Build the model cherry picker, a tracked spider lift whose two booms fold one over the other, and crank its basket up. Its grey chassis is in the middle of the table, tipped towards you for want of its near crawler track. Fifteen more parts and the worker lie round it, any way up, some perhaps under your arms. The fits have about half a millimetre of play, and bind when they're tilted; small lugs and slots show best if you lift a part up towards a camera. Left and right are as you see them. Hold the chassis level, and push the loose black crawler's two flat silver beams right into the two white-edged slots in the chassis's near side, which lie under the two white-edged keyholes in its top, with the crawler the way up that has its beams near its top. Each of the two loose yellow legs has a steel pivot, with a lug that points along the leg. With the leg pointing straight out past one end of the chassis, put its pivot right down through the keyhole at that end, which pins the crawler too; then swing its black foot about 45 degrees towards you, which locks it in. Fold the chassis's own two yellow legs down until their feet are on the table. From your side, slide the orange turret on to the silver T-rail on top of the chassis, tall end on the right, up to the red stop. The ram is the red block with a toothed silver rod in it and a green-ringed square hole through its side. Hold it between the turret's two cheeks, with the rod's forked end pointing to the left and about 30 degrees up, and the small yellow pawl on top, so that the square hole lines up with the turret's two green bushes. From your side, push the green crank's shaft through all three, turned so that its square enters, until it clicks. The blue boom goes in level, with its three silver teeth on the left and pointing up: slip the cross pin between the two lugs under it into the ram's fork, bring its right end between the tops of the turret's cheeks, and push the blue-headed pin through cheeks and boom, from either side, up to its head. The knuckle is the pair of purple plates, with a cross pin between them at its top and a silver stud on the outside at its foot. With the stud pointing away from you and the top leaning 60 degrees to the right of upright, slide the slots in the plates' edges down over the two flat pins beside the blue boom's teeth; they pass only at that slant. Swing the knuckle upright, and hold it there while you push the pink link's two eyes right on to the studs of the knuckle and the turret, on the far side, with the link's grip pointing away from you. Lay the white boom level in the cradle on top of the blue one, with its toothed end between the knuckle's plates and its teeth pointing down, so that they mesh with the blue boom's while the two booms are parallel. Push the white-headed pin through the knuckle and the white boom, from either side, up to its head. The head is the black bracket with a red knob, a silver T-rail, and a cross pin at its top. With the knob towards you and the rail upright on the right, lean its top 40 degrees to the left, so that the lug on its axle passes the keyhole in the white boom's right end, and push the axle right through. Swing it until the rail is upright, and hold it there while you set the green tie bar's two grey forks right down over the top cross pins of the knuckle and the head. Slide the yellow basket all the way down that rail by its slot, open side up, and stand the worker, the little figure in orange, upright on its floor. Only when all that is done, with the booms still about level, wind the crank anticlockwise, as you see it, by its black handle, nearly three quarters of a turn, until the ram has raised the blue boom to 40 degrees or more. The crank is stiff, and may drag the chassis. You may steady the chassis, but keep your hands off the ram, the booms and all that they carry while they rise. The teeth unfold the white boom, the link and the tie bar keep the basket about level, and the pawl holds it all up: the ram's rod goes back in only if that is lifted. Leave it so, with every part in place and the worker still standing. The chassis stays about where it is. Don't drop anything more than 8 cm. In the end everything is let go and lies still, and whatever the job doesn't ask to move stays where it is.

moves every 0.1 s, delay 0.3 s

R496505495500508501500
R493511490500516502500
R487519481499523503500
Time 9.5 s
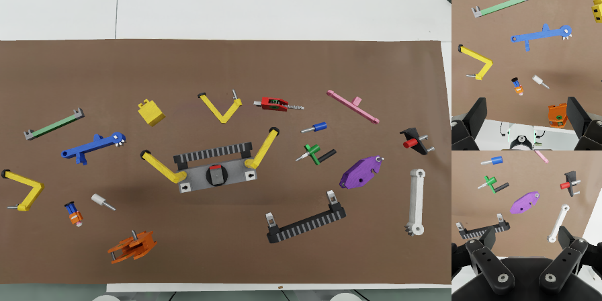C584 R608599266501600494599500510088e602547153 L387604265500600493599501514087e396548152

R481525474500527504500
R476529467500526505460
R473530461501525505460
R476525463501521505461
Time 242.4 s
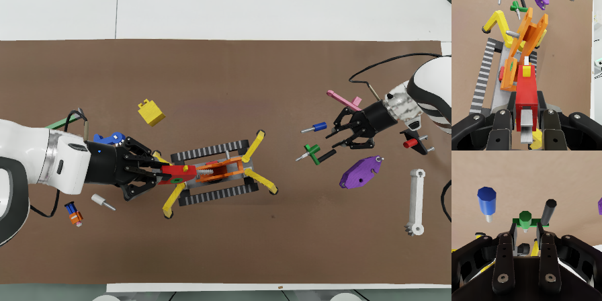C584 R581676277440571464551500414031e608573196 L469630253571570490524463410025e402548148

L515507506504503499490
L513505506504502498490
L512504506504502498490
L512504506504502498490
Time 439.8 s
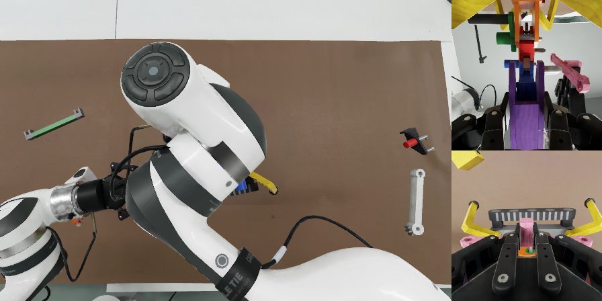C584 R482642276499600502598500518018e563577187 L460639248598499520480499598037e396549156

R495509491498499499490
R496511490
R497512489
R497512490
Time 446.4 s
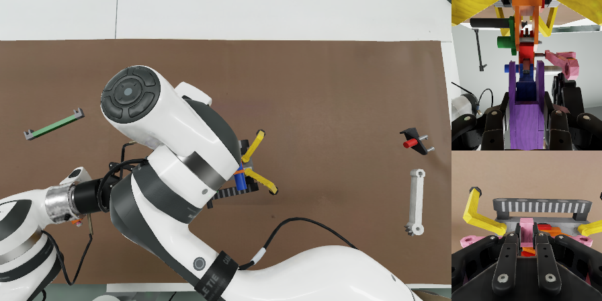C584 R478647269503600497598498522018e560579187 L460638248598506520480500598037e396548151

R508500495
R509504494
R509509494
R506512495
R504511496
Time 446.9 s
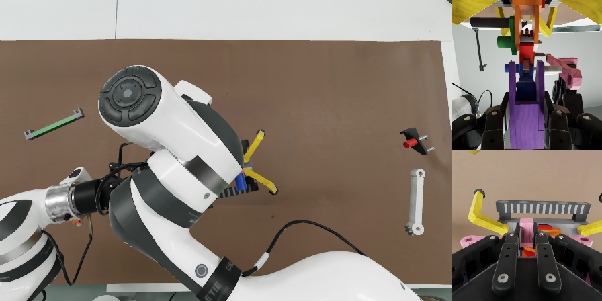C584 R478644270501600499598499521018e561578186 L460638248598506520480500598037e396548151

R502508497
R500504498
hold
hold
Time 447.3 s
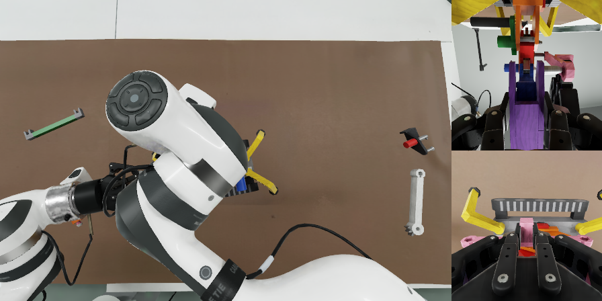C584 R480647268502600498598498520018e562576185 L460638248598506520480500598037e396548151

R498499499499500499490
R497499497498501499490
R497499496499500498490
R497499495501499497490
R497500494501497497490
R497500492500495497490
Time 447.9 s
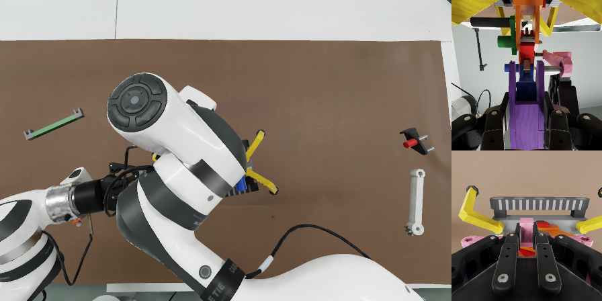C584 R480647268503600498598498520018e562576185 L460638248598506520480500598037e396548151

R498500490498495498490
R498501488495495498490
R499501486494497499490 L499500502
R499501485493500500490 L499500502
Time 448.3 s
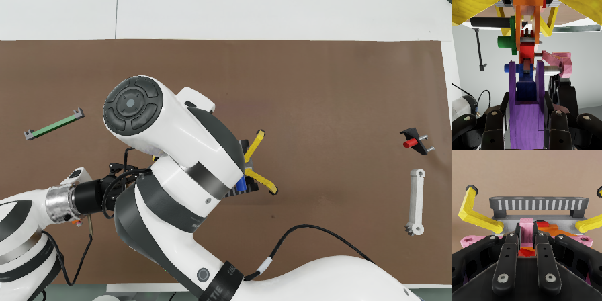C584 R480647268504600499598497520018e561576185 L460638248598506520480500598037e396548151

R500501483495501501490 L499500502
R500500481496502502490 L499500502
R501500480498500502490 L499500502
R500500479500498502490 L499500502
R500500478499496501490 L499500502
R500501477497494499490 L499500502
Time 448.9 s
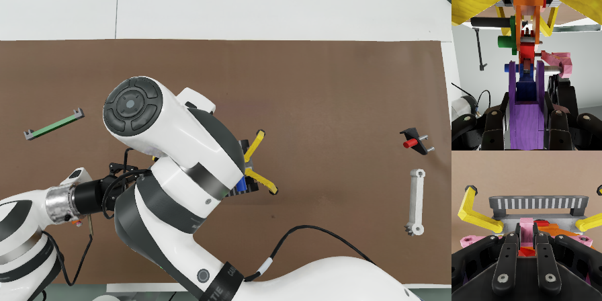C584 R480647267504600499598497518018e562575184 L460638247598506520480500598037e396548151

R499502480496496499490 L500500502
R499502483496498500490 L500500502
R499501488497498501490 L500500502
R499501489497498501490 L500500502
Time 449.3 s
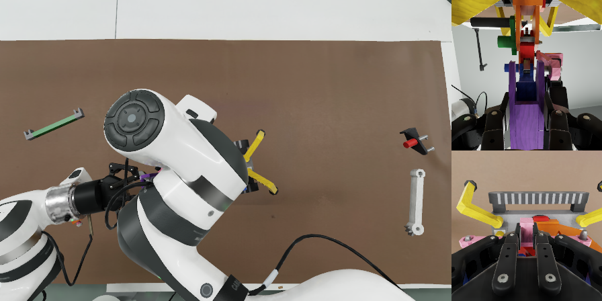C584 R480647263504600499598496520018e563572182 L460638247598506520480499598037e396548151

R499501489497498501490 L500500502
R499501489497498501490 L500500502
R499501489497498501490 L500500502
R499502489497498501490 L500500502
R499502489497498501490 L500500502
R498502489497498501490 L500500502
R499501494499499500490 L500500501
R500500500500500500490 L500500500
R500500500500500500515 L500500500500500500516
R500500500500500500515 L500500499500500500516
R500500500500500500515 L500500499500500500516
R500500500500500500509 L500501499500500500510
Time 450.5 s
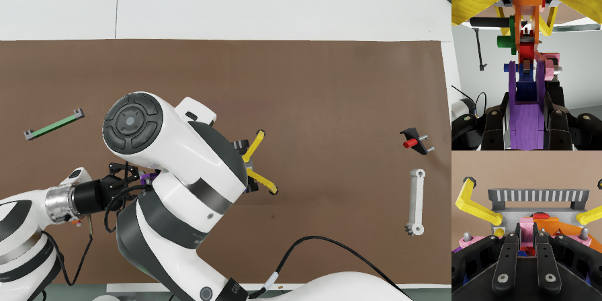C584 R481647263505600499598496520018e563572182 L460638248598506520480499598037e396548151

L500503497
R500498501 L500504495
R500498501 L500504495
R500498501 L500504495
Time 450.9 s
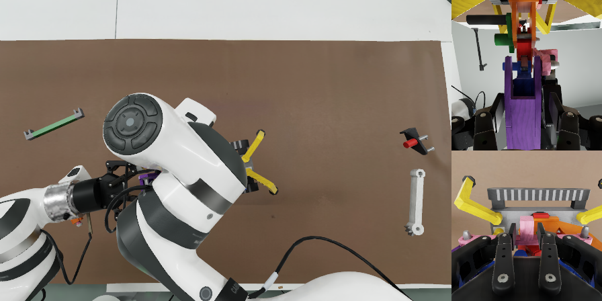C584 R481647262505600498598496520033e563572182 L460637249598506520480498598053e396548151

L500502495
L500501495
L500500496
R499491501 L491498495
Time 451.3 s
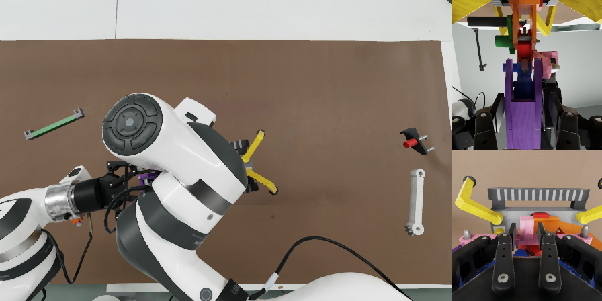C584 R481647262505600498598496520033e563572181 L460638248598506520480499598053e396548151

R498481501 L482497494
R498467502 L467496492
R496456504 L456494488
R496465505 L464494488
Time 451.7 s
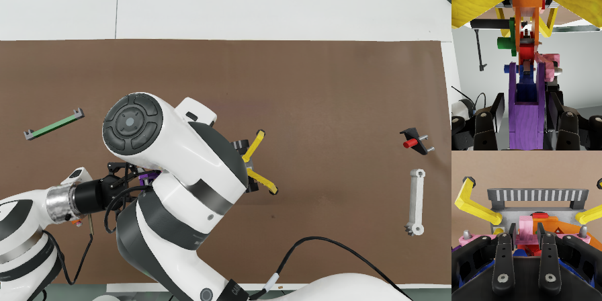C584 R481645263505600499598495520033e563571181 L459639248598506521479500598053e395548151

R501472517499501501500 L467493487503502504500
R507480529 L471492486505504508500
R511484538497502501500 L470490486506505511500
R518489540497502502500 L469488488508505513500
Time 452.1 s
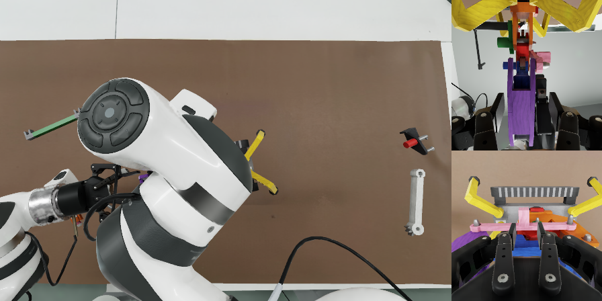C584 R482633263505600499598495519033e563572181 L449639247597506522478500598053e394548150

R523494538496502503500 L470487491508506514500
R530497535496503504500 L472489493509506516500
R523499526496502504500 L479492496507505513500
R526498520497502503511 L479493497507505514500
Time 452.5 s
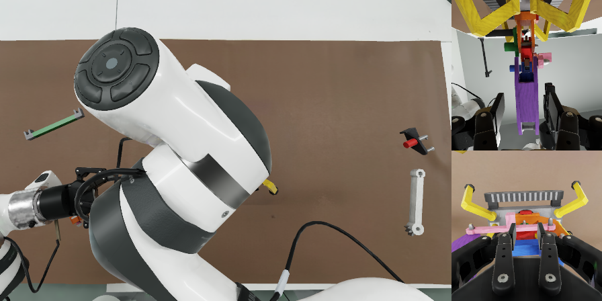C584 R489627271507600498599494516033e563575185 L441637244598513518483492598053e393547146

R530498516497501503511 L478494496507505515500
R537498514497501502511 L474494497507506517500
R532498509497501502500 L478494498506504513500
R537498505497501502500 L477492498506504514500
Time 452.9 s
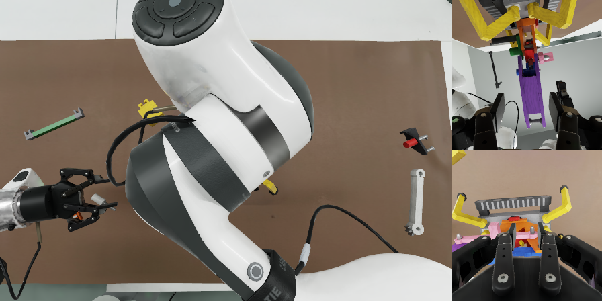C584 R498626277504600495599496512043e566576188 L436636243596523514490484598053e393547141

R540498502497501501500 L477493497506504515500
R545499502497501501500 L474493497507505517500
R536500502 L478492498506504514500
R537501501 L478491498506504514500
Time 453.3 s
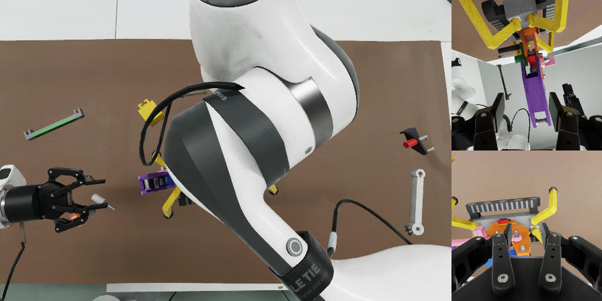C584 R509625280504600493599497510044e571573188 L431635242594533510497478597053e393547138

R539503501499500502500 L477492498506504515500
R544503500499501502500 L475492498507505517500
R535503499 L479493499506504514500
R537503498499500502500 L480492499506504515500
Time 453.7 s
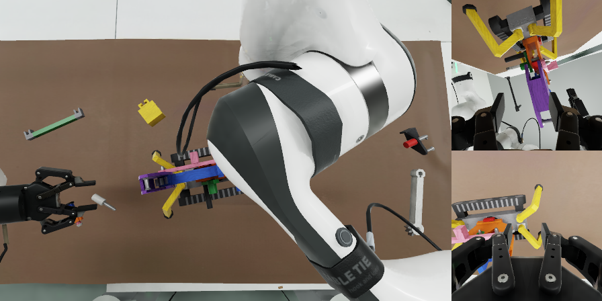C584 R520624281504600491600497508044e577568186 L426633241590543508505472596053e393547134

R538504498499500502500 L479493499506504516500
R543504498499500502500 L477492499507505518500
R534504498 L480492499505504514500
R535504497499500503500 L480492499506504515500
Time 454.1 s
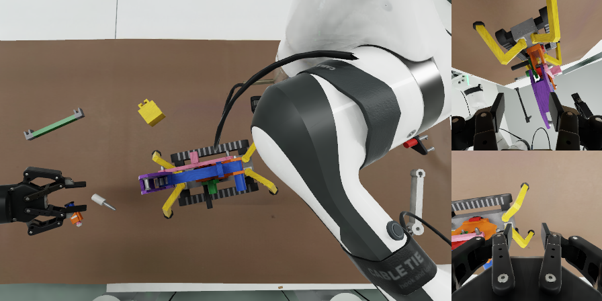C584 R532624281503599490600497506044e582564183 L422631241585552506513468594053e394547131

R536504496 L479493499506504516500
R542505497499500502500 L478492499506505518500
R533505497 L481492500505504515500
R534505497500500502500 L481491500506504515500
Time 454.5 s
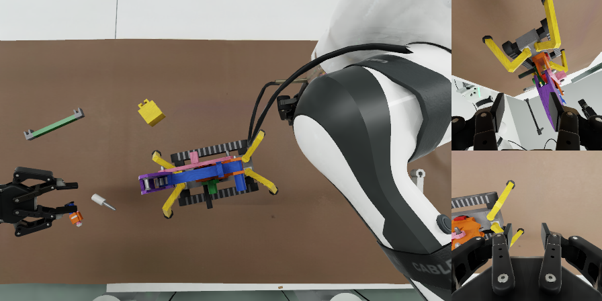C584 R544624281503599488600498504044e586560179 L418630240579562505522465591053e394547129

R535506496500500502500 L480492500506505516500
R540506495500500502500 L478492500506506517500
R531505496 L482492501505504514500
R533505496500500503500 L482492501506504515500
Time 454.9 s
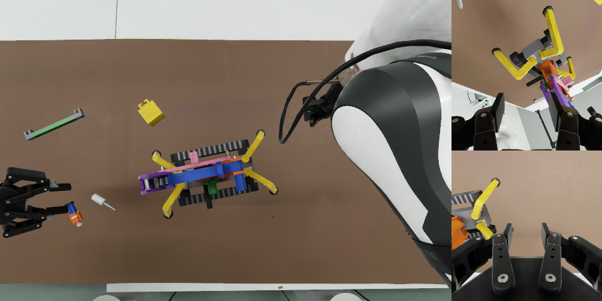C584 R556625280503599486600498502044e590557176 L414629240571570503531464588053e395547127

R535506495 L481493501506505516500
R540507494500500502500 L480492500506507518500
R531506496 L483492500506505514500
R532506495500500502500 L483491501506506515500
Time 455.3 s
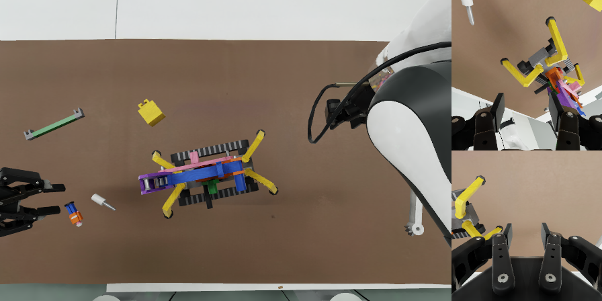C584 R568626279502599485600498500044e593555173 L411628240563578502540465585053e396547125

R533507494 L482492501506506516500
R539509494500500502500 L481492501506507517500
R530507495 L484492502506506514500
R531508494 L484492502506506514500
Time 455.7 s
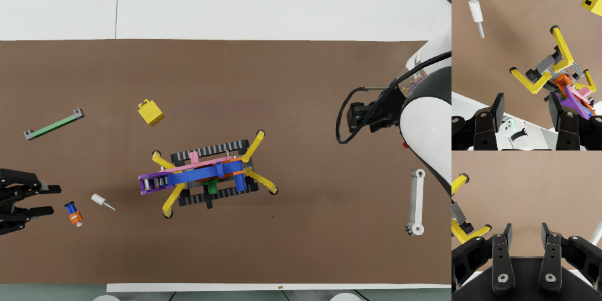C584 R579628277501599484600498498044e596554171 L409627239553585501550468581053e397547123

R533508494501499502500 L483492501506507515500
R538510492500500502500 L483492501506508517500
R530507494 L485492502505506514500
R531508494 L487492502505504510500
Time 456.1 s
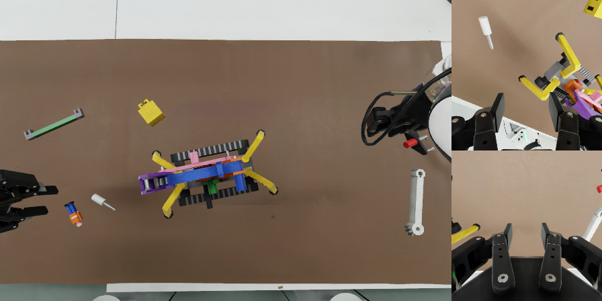C584 R590630274501598482600499497044e598552168 L407626239544590501558471576053e398548122

R532510494501499502500 L488493502504502507500
R537512492501500502500 L488494502504501506500
R529509494 L488494502503500505500
R531510492 L488494502503500505500
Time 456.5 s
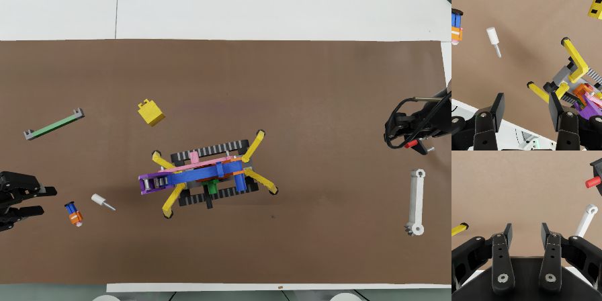C584 R601633272500598481600499495044e601551167 L406626239537593500564474572053e399548121

R531511491501499501500 L491494501503500504500
R536513489500499501500 L495495501502500503500
R529511492 L498497500
R531512492501499500500
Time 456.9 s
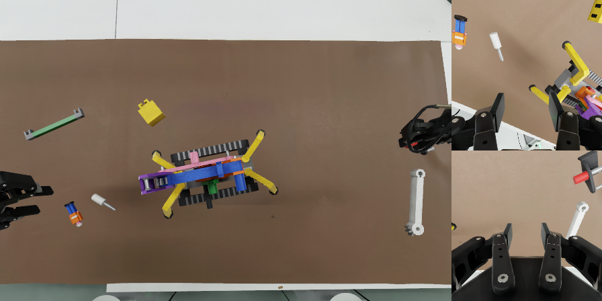C584 R612636268498598480600500493044e603551165 L404625240534594502565475572053e399548120

R532514491501499500500
R537516488500499500500 L500502500
R529513490 L500502500
R530515489501499499500 L500502500
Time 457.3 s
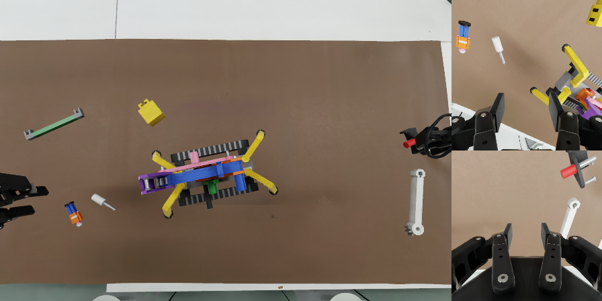C584 R622640265497598478600501490044e605550164 L403623240532595503566475571053e400548119

R531517487501499498500 L500502500
R535519484500499498500 L500502500
R529515487 L500502500
R530517485500498498500 L500502500
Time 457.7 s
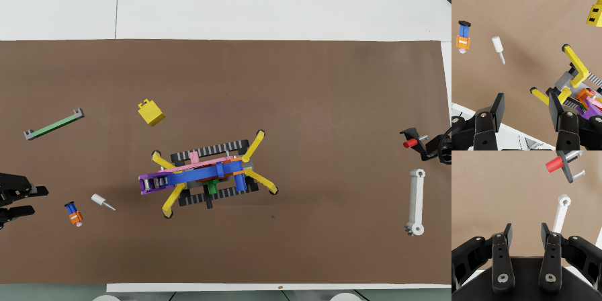C584 R631645260495597477599502488044e606550163 L403623240532595503566475571053e400548119

R530520484500498497500 L500502501
R533524480500498497500
R527519484500498497500
R525521482500497497500
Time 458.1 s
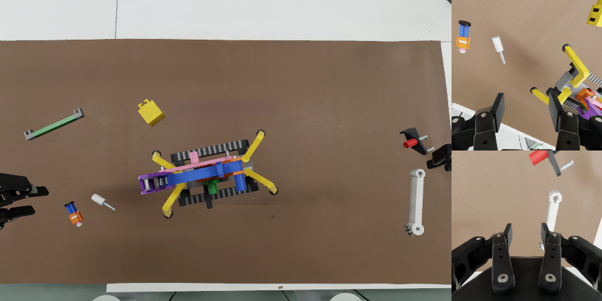C584 R639651255494597476599503485044e608550163 L403624239532595503566475571053e400548119

R523523480500497496500
R523526478499497496500
R520521481500497496500
R517520483500496497500
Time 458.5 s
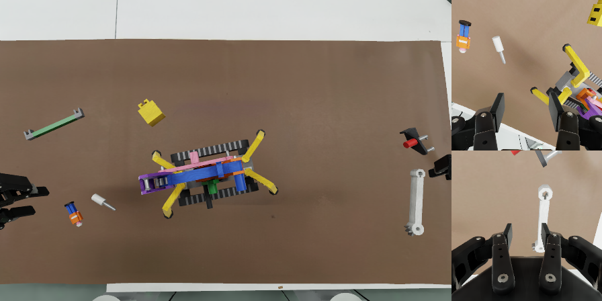C584 R645658249492597475598503482044e609550162 L403624239532595503566475571053e400548119

R513517487501495496500
R511516489501495496500
R510513491501495496500
R510510492501495497500
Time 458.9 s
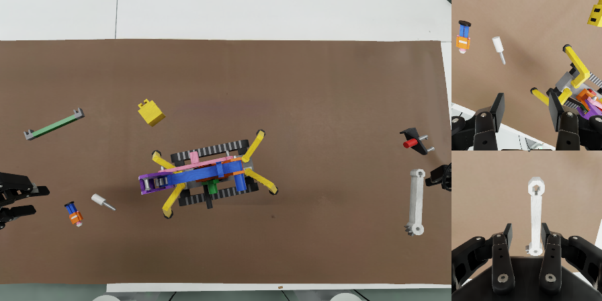C584 R648666243492596475598503481044e610550162 L403624240532595503566475571053e399548120

R510507494501495497500
R510506495501495497500
R510505496501495496500
R509505496501494496500
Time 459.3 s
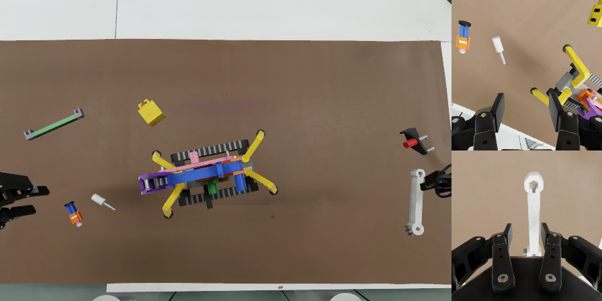C584 R649671240492596475598503481044e610550162 L403624240532595503566475571053e399548120

R510505496500494496500
R509502498500495497500
R509500500501495497500
R510498502501495497500
